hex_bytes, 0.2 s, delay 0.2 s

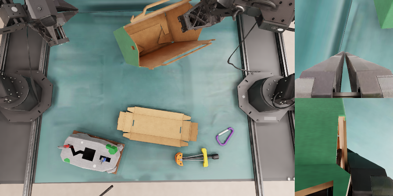R 155 490 353, -26 89 39, 89 6 46, 2. L -200 432 336, 58 58 57, 28 51 -81, 0. Camera 681, 2 98 19, 100 -2 0

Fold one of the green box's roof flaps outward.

7D97DC80B78C696916FFF88E7F17CA6F171773CFFF
